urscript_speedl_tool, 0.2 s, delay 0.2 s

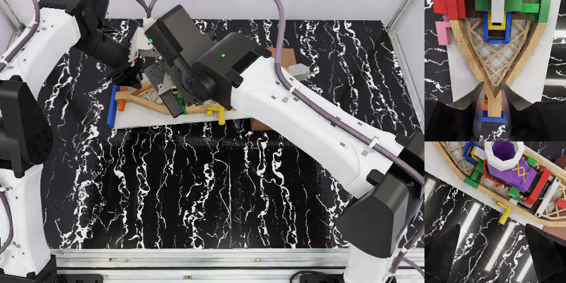R -24 519 376, -17 76 63, 84 -22 49, 85. L -173 629 484, 64 77 6, 4 4 -100, 20. Camera 724, 1 89 45, 100 -1 0

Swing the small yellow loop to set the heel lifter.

speedl(in_tool([0.001, -0.103, 0.144, -0.39, 0.24, 0.35]), a=5) # right
rq_move(0) # right
speedl(in_tool([0.000, 0.000, 0.000, 0.00, 0.00, 0.00]), a=5) # left
rq_move(197) # left
